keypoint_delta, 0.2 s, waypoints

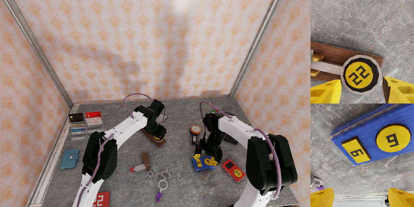R 225 717 313, -24 92 -31, 93 12 -35, 59. L 8 726 467, 26 95 19, 84 -13 -52, 44. Camera 800, -1 72 69, 100 1 0

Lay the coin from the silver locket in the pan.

R500500500504501499496500502 L501495501496501502504499498
